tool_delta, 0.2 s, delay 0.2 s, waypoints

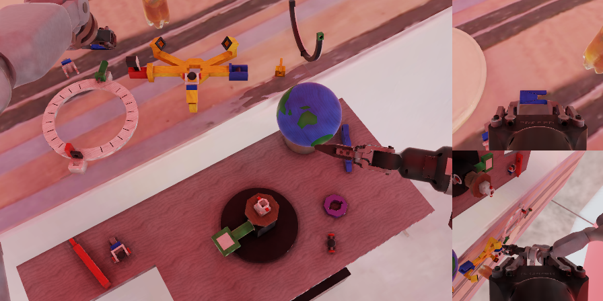R 156 685 356, -95 17 28, -29 -84 -47, 23. L -291 872 721, -1 88 47, 100 1 1, 50. Camera 882, 0 89 46, 100 0 0

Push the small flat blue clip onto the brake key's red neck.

R500500499500500500499 L510513445497502510458
